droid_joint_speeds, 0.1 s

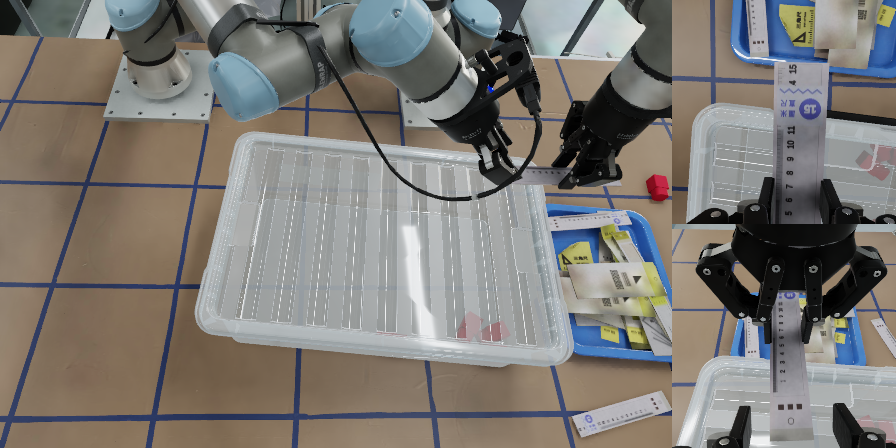R joints 124 -63 76 -133 -54 -46, 479 298 337, 0 71 -71, 100 0 1, 59. L joints -71 -86 -99 -85 90 -72, 480 400 308, -1 0 -100, 100 0 -1, 34. Camera 870 7 830, -49 6 -87, 2 100 6

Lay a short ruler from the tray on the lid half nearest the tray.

[0.07, 0.15, -0.02, -0.24, 0.00, 0.10, 0.32, 0.00, 0.00, 0.00, 0.00, 0.00, 0.00, 0.74]
